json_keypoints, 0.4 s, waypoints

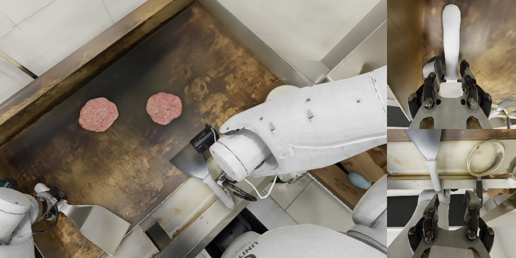R 232 -124 128, -14 0 -99, 0 -100 0, 59. L 529 327 29, 14 4 -99, 32 -95 1, 38. Camera 277 -14 752, 19 -17 -97, -67 -74 0
{"right": {"points": [248.6, -124.3, 247.0, 232.3, -84.8, 128.2, 232.3, -163.6, 128.1]}, "left": {"points": [512.6, 322.4, 147.4, 538.4, 299.8, 28.8, 520.0, 354.6, 28.4]}}

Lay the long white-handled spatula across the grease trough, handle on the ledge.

{"right": {"points": [248.5, -124.4, 247.0, 232.2, -84.3, 128.1, 232.3, -164.4, 128.1]}, "left": {"points": [511.8, 321.6, 156.7, 531.4, 316.9, 38.0, 525.0, 335.9, 37.9]}}
